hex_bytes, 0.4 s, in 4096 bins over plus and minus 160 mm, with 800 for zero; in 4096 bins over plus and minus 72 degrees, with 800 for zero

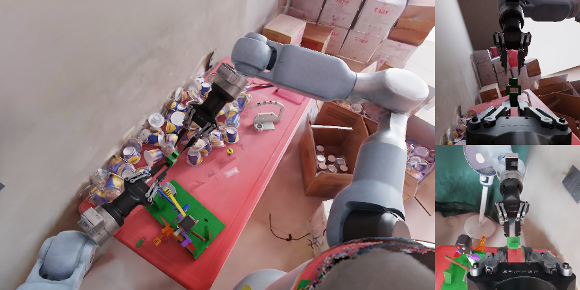R -99 530 392, -62 61 -50, -75 -28 60, 23. L -138 575 363, 59 9 80, 76 28 -59, 14. Camera 906, 0 80 60, 100 0 0

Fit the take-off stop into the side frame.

7FF7FD84F800800800C68800800800800800800FFF
